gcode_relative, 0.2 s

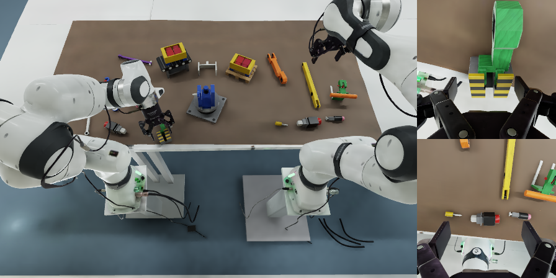R 369 -422 271, 0 1 -100, 12 -99 -1, 88. L 165 232 31, -43 -22 -88, 43 -90 1, 78. Camera -294 6 982, 42 2 -91, 1 -100 -2

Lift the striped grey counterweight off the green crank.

T1 G91 G1 X0.0 Y0.0 Z0.0 A0.0 B0.0 C0.0 S88.8
T2 G91 G1 X0.2 Y0.1 Z0.5 A0.0 B0.0 C0.0 S78.2
